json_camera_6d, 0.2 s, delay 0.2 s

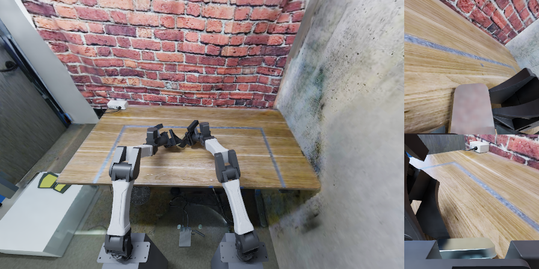R -110 41 1086, -83 -9 54, 48 -60 64, 28. L -155 54 1050, 67 -24 70, 66 -22 -72, 74. Camera 828, 4 -70 -71
{"right": {"position": [-0.110, 0.041, 1.086], "rotation": [-0.268, -0.798, -0.540, 0.481, -0.597, 0.643], "gripper": 0.028}, "left": {"position": [-0.155, 0.054, 1.050], "rotation": [-0.331, -0.943, -0.009, 0.659, -0.224, -0.717], "gripper": 0.074}}

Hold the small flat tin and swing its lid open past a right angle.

{"right": {"position": [-0.106, 0.067, 1.099], "rotation": [-0.292, -0.830, -0.475, 0.490, -0.556, 0.671], "gripper": 0.028}, "left": {"position": [-0.158, 0.053, 1.036], "rotation": [-0.095, -0.971, -0.220, 0.827, 0.046, -0.560], "gripper": 0.074}}
